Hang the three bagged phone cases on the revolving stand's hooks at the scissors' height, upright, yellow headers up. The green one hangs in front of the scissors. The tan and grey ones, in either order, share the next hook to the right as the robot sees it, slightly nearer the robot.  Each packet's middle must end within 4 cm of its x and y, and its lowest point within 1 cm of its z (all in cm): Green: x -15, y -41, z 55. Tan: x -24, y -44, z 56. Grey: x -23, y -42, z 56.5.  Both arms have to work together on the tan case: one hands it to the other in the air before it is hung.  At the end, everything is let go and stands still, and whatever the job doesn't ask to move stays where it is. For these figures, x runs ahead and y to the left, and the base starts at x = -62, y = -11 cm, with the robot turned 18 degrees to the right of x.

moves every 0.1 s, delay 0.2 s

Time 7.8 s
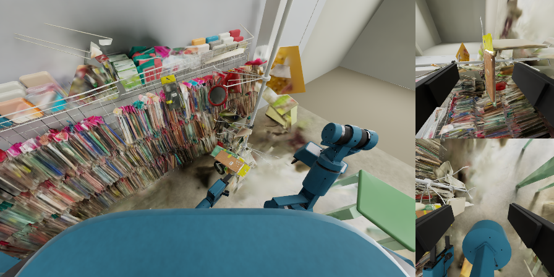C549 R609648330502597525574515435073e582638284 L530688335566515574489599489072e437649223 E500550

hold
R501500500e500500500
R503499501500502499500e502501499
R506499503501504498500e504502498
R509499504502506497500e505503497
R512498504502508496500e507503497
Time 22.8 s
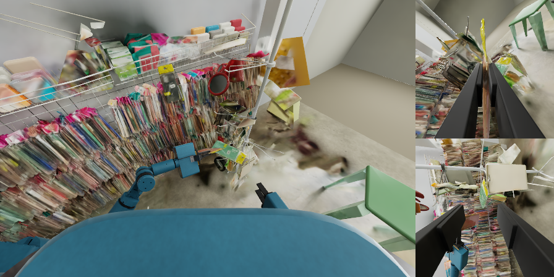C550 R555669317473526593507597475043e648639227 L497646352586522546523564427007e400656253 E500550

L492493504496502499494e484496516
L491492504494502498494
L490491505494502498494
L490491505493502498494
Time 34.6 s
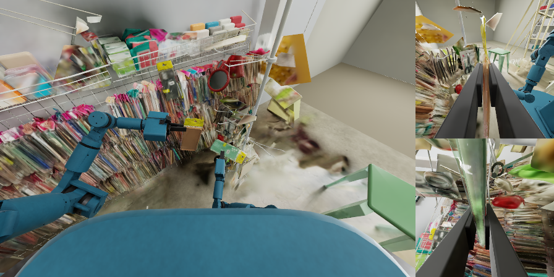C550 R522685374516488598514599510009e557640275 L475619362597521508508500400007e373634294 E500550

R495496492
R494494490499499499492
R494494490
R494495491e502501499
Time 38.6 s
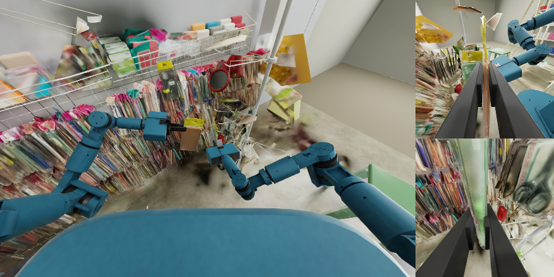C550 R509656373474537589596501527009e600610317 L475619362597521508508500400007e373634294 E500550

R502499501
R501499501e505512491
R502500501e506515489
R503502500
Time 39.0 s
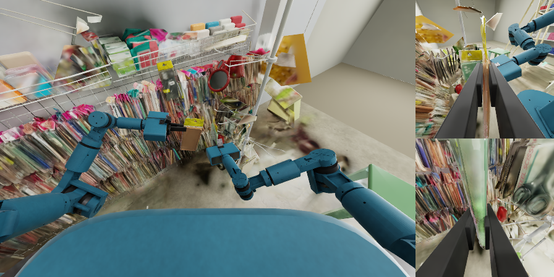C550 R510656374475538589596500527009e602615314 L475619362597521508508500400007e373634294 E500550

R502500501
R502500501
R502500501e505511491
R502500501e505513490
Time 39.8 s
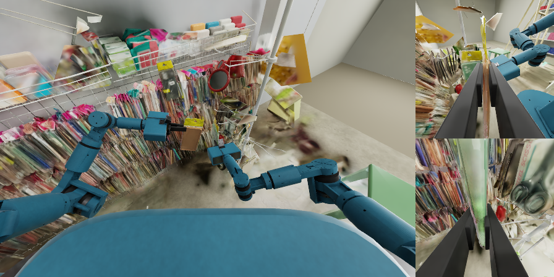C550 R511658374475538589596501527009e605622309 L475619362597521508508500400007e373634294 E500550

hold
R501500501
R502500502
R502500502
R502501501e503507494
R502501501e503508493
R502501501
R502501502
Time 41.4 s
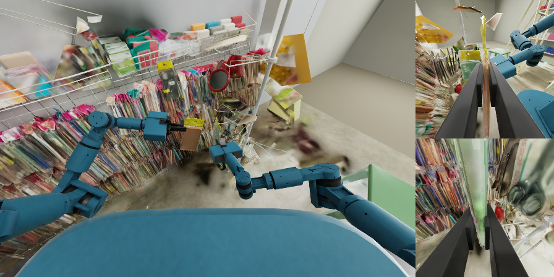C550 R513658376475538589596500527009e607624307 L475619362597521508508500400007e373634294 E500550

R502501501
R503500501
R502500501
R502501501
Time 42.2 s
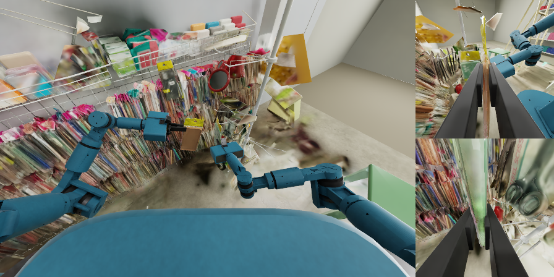C550 R515659377475538589596500527009e609625306 L475619362597521508508500400007e373634294 E500550

R503501501e503504496
R502501501
R502501501
R502501501
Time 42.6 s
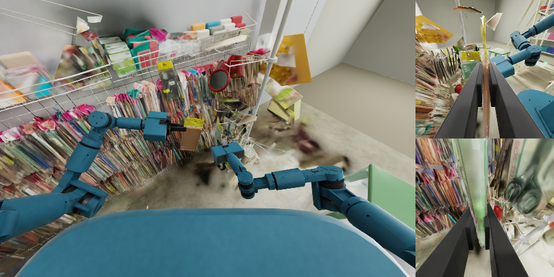C550 R516660377475538589596500527009e610626305 L475619362597521508508500400007e373634294 E500550

R502501501
R502500501
R502501501
R502501501
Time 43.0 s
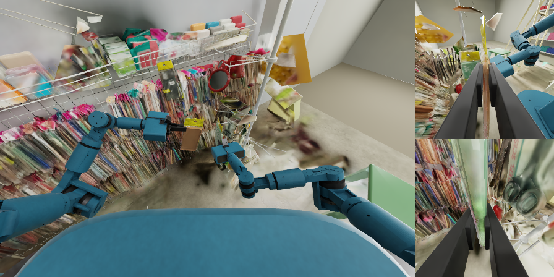C550 R516660377475538589596500527009e610626305 L475619362597521508508500400007e373634294 E500550

R502501501
R502501501
R502501501
R502500501
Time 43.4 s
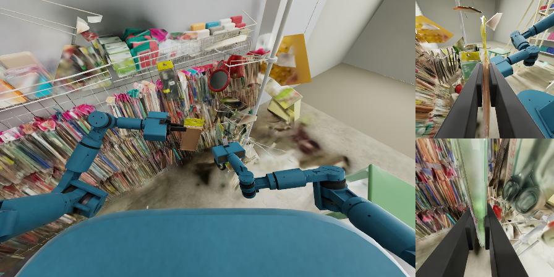C550 R517661377475538589596500527009e611626305 L475619362597521508508500400007e373634294 E500550

R502500501
R502501501
R502501501
R502501501
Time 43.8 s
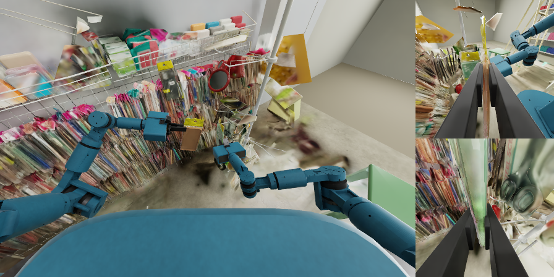C550 R518661378475538589596500527009e612626305 L475619362597521508508500400007e373634294 E500550

R502501501
R502501501
R502500501
R502500501
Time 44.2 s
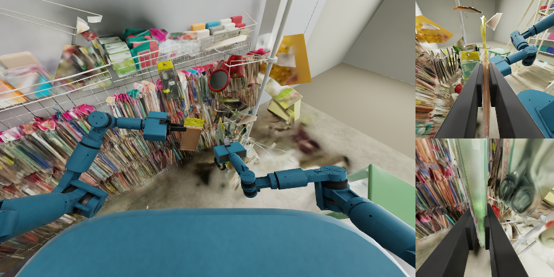C550 R519661379475538589596500527009e612626305 L475619362597521508508500400007e373634294 E500550

R502500501
R502500501
R502500501
R502500501
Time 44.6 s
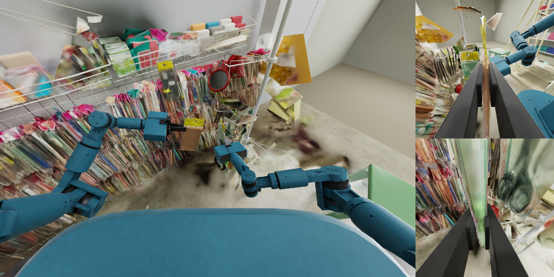C550 R520662379475538589596500527009e613626305 L475619362597521508508500400007e373634294 E500550

R503500501
R503500501
R502501501
R502501501
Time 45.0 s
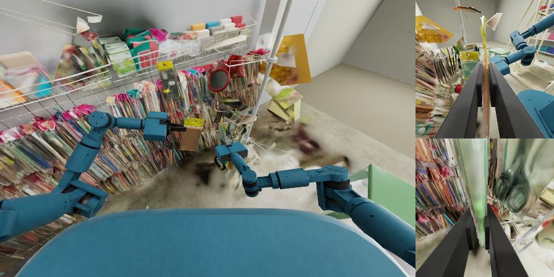C550 R521662379476538589596500526009e614625305 L475619362597521508508500400007e373634294 E500550

R502500501
R502500501
R502500501
R503500501
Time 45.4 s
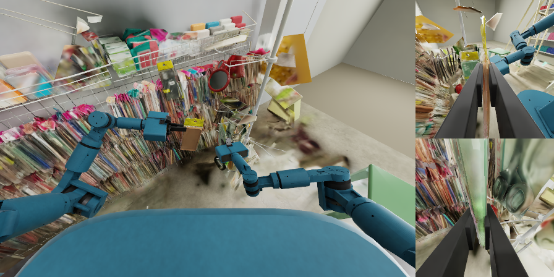C550 R522662380475538589596500527009e615625305 L475619362597521508508500400007e373634294 E500550

R502500500
hold
hold
hold
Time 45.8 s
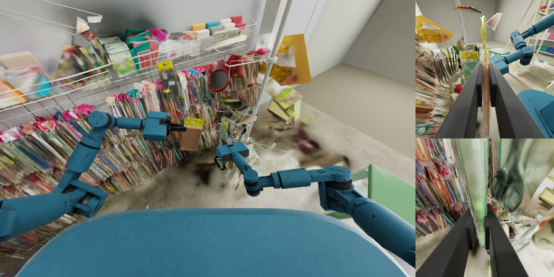C550 R523663380476538589596500526009e615625304 L475619362597521508508500400007e373634294 E500550

hold
R500500500500499499514
R500499500500499500511
hold
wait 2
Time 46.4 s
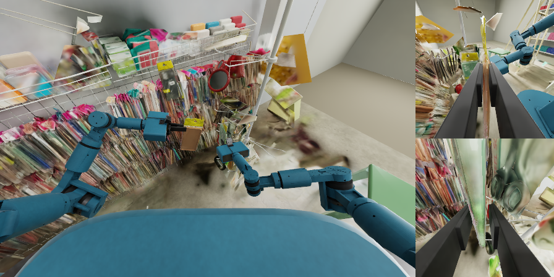C550 R523663380475538589596500527020e616625304 L475619362597521508508500400007e373634294 E500550

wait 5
R501500497
R502500493
R503500489 L502500499
R503500487 L503500498499500499494
R503500487 L503500497499501499494
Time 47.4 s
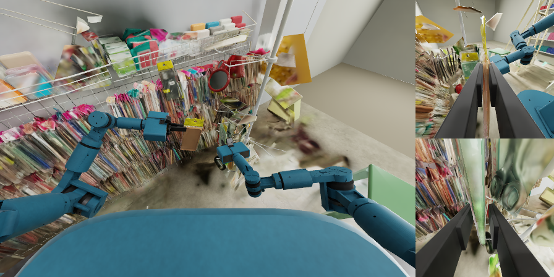C550 R523662378475538589596500527020e617626304 L475619362597521508508500400007e373634294 E500550

R502499491 L502500498
R503498491500499500500 L504500496500501499494
R504498488501498500500 L505501494
R504498487501498500500 L506501494500502498494
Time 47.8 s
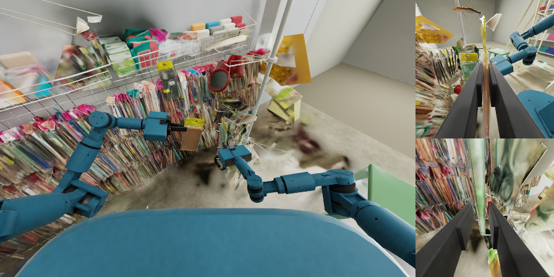C550 R525662373474538589596501528020e619627302 L476619361598520507507500400007e374635294 E500550

R504498487501498500500 L506501494
R504498489501498501500 L505501495
R504497489501496501500 L506501493500502498494
R504495488502495501500 L508501492500503498494
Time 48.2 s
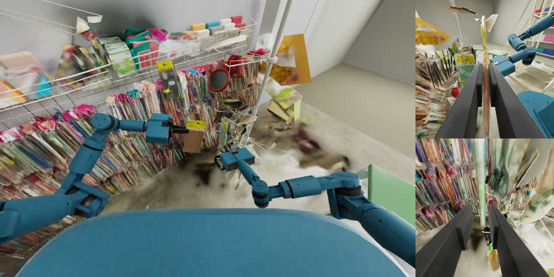C550 R526661367471536589595500531020e623628299 L479620359598519505505500400007e375636293 E500550

R505495488502496501500 L509501492500502498494
R505496488501496500500 L509501491500502498494
R505496488502495500500 L509502491500502498494
R503497493501497501500 L505501495
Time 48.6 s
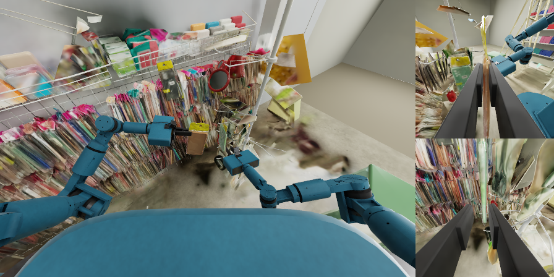C550 R528659362464533587593501537020e630628297 L483620355599516501501500400007e377638292 E500550

R503497493501497501500 L505500495499502499494
R503495489502495501500 L508501492500502498494
R506495489502495501500e518500487 L509501491500502498494
R505494489502495501500e518501486 L508502491499503498494
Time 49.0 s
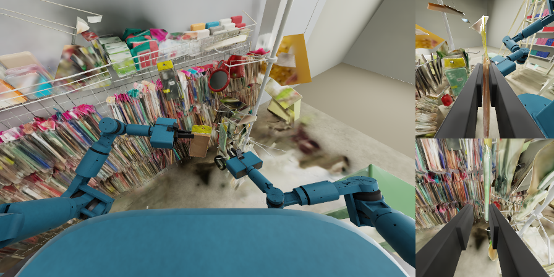C550 R529657358458531586590501544020e636627294 L485621352599513499499500400007e380639291 E500550

R505494489502495501500 L508501492500502498494
R504496493502496501500 L506501495
R505497492502496501500 L506501494500502499494
R504495489502495501500 L508501492500503498494
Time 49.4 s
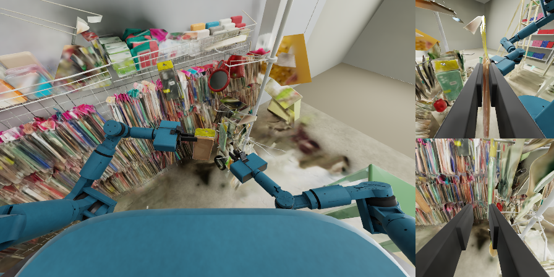C550 R531655354451527583586501551020e643626290 L489622349599511496496499400007e382641290 E500550

R505494489502495501500 L509501491500502498494
R505494489502494501500e517497485 L509501491500502498494
R505494489502494501500e517498484 L508501491500502498494
R505496493501497501500 L505500494
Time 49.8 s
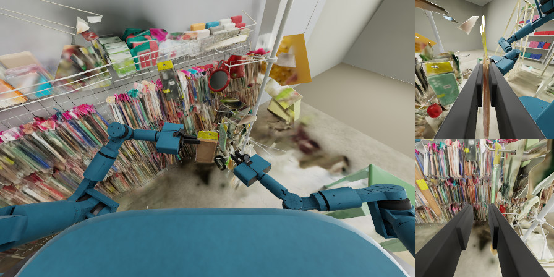C550 R532653348443524579581501558020e649624286 L492622345599508492492500400007e384642289 E500550

R503496494501497501500 L506501494500502498494
R501493491502494501500 L509502491500503497494
R503493490502493501500 L510502490499503498494
R504493491502494501500 L509501490499502498494
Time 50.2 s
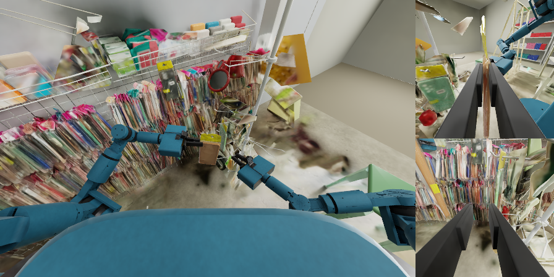C550 R533651344437521575577501564020e655623282 L496623342599505489489501401007e387644288 E500550

R503494493502495501500e511498487 L508501493500502498494
R501492493502493502504e511497487 L508501492500502498494
R500490493502492502500 L508501491500502498494
R500489493502491501500 L509502491500503498494
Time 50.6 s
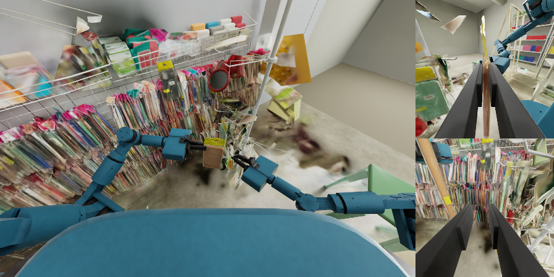C550 R533647339428517568569502572021e660620278 L499624339599502486486500401007e390645286 E500550

R500492495501494501500 L507500494
R500491497501494502505 L504500496
R498488494501491502505 L503500496500501499494
R498487496503491502500e508489501 L504500496
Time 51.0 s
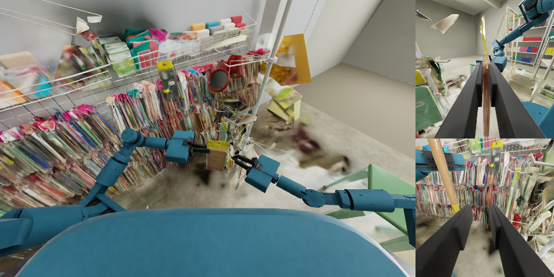C550 R532643336420514559560503580026e665616277 L502625335599500483483500401007e392646286 E500550

R499492498502494501500e504494500 L503500498
R499493498501494501500
R498490495501492502500
R498489496503492501500
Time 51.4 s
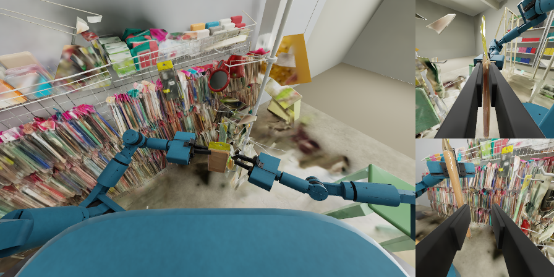C550 R531639334414510549550503587028e667611279 L503625334598499482482500402007e393646285 E500550

R498490497502493501500
R499492497501494501508
R498492497501494501508
R498493497502494501500e500491506
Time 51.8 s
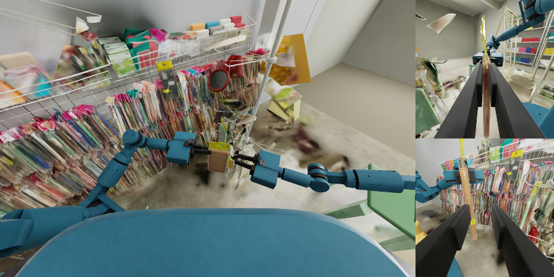C550 R530636333409507540540502592033e668603285 L503625334598499482482500402007e393646285 E500550

R499493498502495501500e500495502
R499494498501496501500
R499495498500496501500
R499496499500497501500
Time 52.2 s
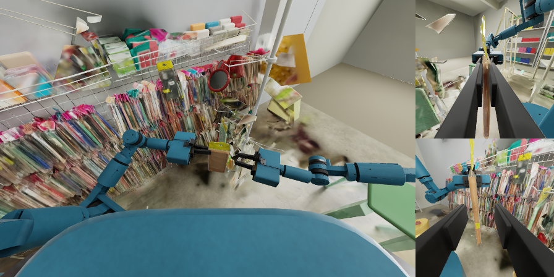C550 R530633331405505532532502595035e668598288 L503625334598499482482500402007e393646285 E500550

R499496499501498500500e501501498
R499496498501497500500e501503496
R499496498501497501500
R499496499
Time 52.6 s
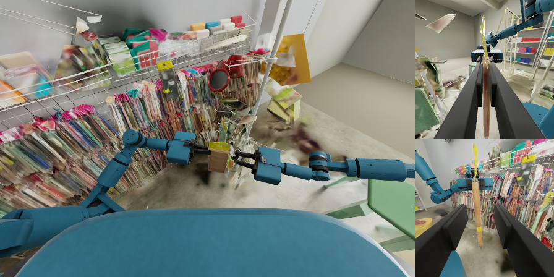C550 R529631331404504528528501596035e667596290 L503625334598499482482500402007e393646285 E500550

R499497499500498501500
R499497498
R500498499500498500500e501503496
R500498499e501505495
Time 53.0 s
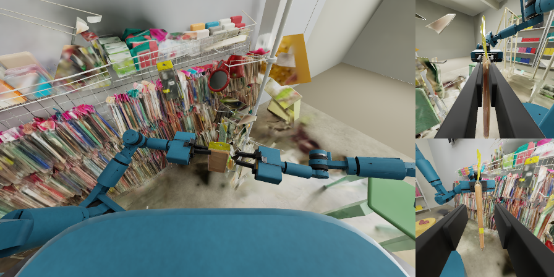C550 R529630330403503526526501597035e667596290 L503625334598499482482500402007e393646285 E500550

R499497499501498500500
R499498498
R500497500501499501500e500503498
R500498499e500504497
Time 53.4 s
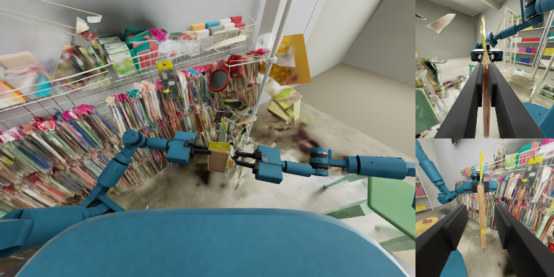C550 R529629330403503523523501597035e667596290 L503625334598499482482500402007e393646285 E500550

R499498499500498500500
R499497499
R499497499501498501500e500501500
R499498499
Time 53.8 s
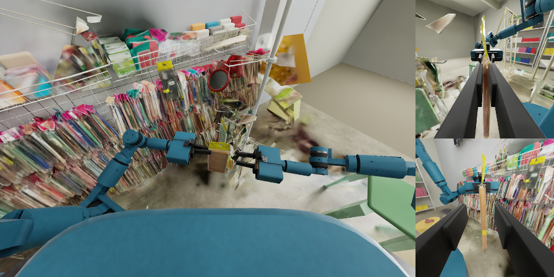C550 R529628329402502521521501598035e667596290 L503625334598499482482500402007e393646285 E500550

R500499500
R500499499
hold
hold
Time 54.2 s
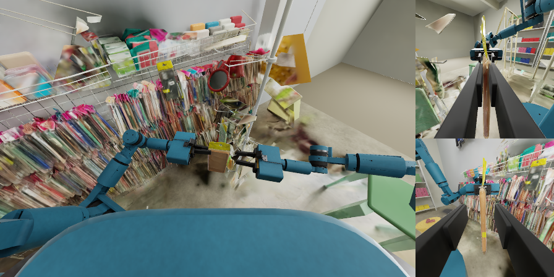C550 R529628329402501519519500598035e667596291 L503625334598499482482500402007e393646285 E500550

hold
R495499502
R491499503
R490499502
R490500502
R491500502
R493499502
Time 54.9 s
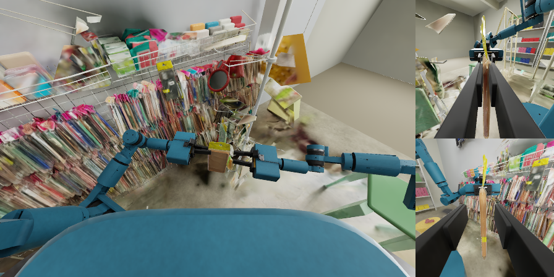C550 R525628330402501519519500598035e665598293 L503625334598499482482500402007e393646285 E500550

R495499501
R495499501
R494499501
R494499500
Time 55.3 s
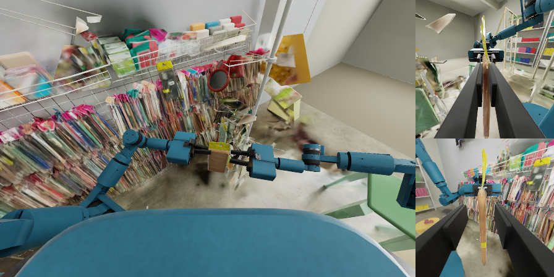C550 R522628331402501519519500598035e663599294 L503625334598499482482500402007e393646285 E500550

R495500500
R496500501
R496499501
R497499500
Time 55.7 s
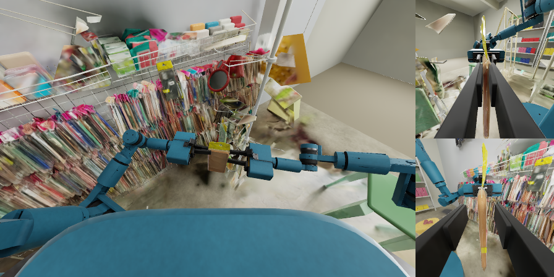C550 R520628331402501519519500598035e661600295 L503625334598499482482500402007e393646285 E500550

R497499500
R497499500
R497500500
R498500501
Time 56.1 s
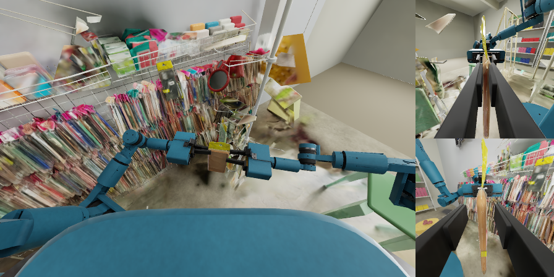C550 R518628331402501519519500598035e660600296 L503625334598499482482500402007e393646285 E500550

R498499500
R497499500
R497500500
R498500500
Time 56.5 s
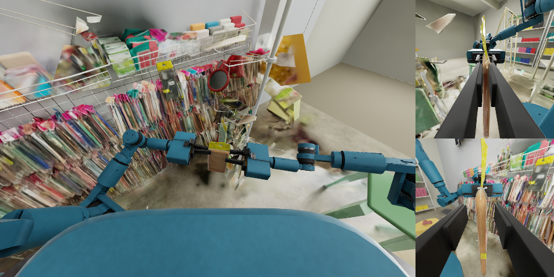C550 R517628331402501519519500598035e659601296 L503625334598499482482500402007e393646285 E500550

R498499500
R497499500
R498500500
R498500500
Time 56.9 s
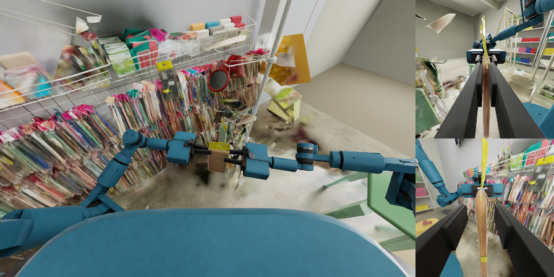C550 R516628332402501519519500598035e659601297 L503625334598499482482500402007e393646285 E500550

hold
R499499500500499500465
R500499500500499500465
R500499500500500500478
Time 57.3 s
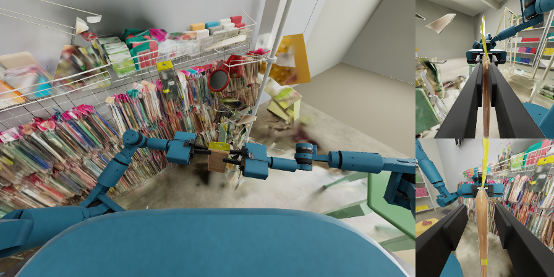C550 R516628332402501519519500598023e658601297 L503625334598499482482500402007e393646285 E500550

R500499500500500500494
R500500500500500500494
R500500500500500500494
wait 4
L500500500500500499531
L500500499500500499531
L500500499500500500520
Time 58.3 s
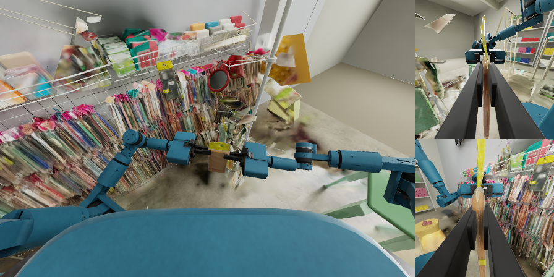C550 R516628332402501519519500598007e658601298 L503625334598499482482501402016e393646285 E500550

L500499500500500500505
hold
hold
hold
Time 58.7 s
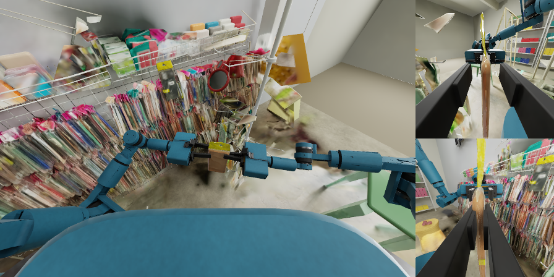C550 R516628332402501519519500598007e658601297 L503625334598499482482500402037e393647285 E500550

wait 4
R504499499
R508499499
R511501500500502500494
R513502502500503500494
R514502503499503500494
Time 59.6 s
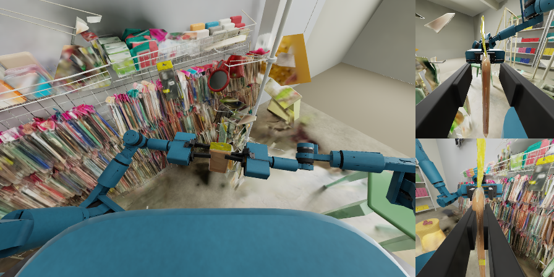C550 R519628332402501519519499598007e660600296 L503625334598499482482500402037e393647285 E500550

R508501502
R507502503500503500494
R510503506500505500494
R512503507500506500494
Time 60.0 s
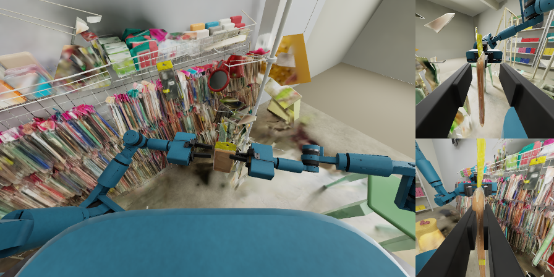C550 R523629333403501523523500597007e663601292 L503625334598499482482500402037e393647285 E500550

R512504507500506500494
R508503505500504500494
R507503506500505500494
R509504509500507500494
